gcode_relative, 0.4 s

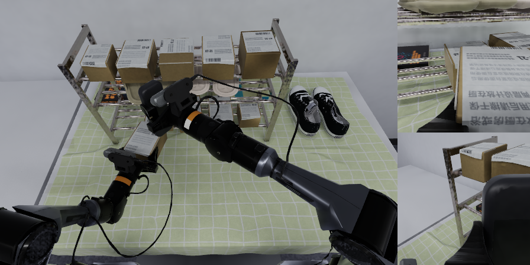R 373 131 357, 64 74 -18, 74 -66 -9, 62. L 362 205 159, 96 -25 -13, -26 -97 0, 77. Camera -5 7 749, 58 3 -82, 0 -100 -3

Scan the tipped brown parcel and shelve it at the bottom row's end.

T1 G91 G1 X9.0 Y-18.9 Z-40.7 A-6.0 B4.9 C-2.0 S21.0
T2 G91 G1 X18.9 Y38.7 Z-13.2 A0.2 B1.2 C6.1 S59.4
